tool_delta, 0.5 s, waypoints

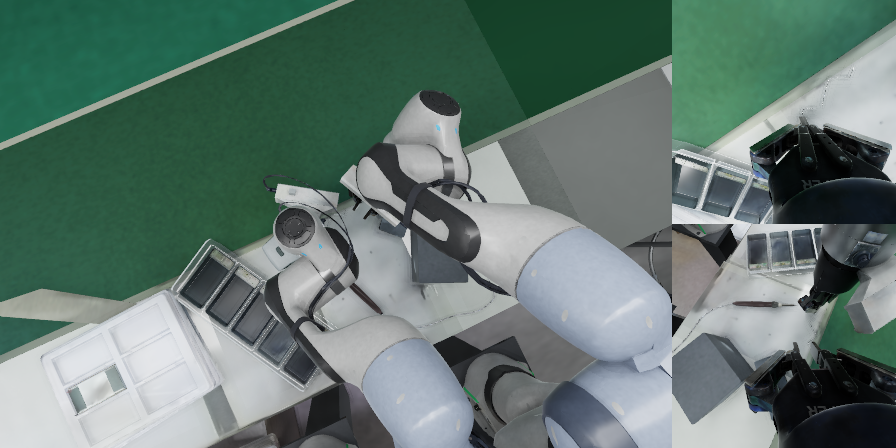R 59 910 138, -30 88 -37, -78 0 63, 28. L -64 1013 80, 2 100 3, 99 -1 -14, 0. Camera 1032, 0 99 12, 100 0 0

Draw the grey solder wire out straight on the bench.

R510515558494507512500 L476460483497510535499
